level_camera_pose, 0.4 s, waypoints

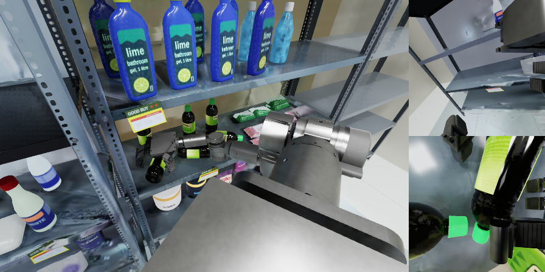R -201 622 609, -6 99 9, 90 9 -43, 107, tips -59 -36 150, -95 -158 147, -72 -180 144, -6 -90 64. L -586 704 -159, -88 45 15, 21 11 97, 129, tips -62 47 147, -95 192 126, -74 219 119, -11 105 32. Base. Head -59 38. Camera 655, 0 61 79, 100 0 0
R450655402494599509590509457107t500500500i500500500m500500500r500500500 L353676210412545515521511597129t500500500i500500500m500500500r500500500 B500500500 E500500

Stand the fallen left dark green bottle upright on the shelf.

R450656402493599509590510457025t501480492i518529495m523539495 E501500
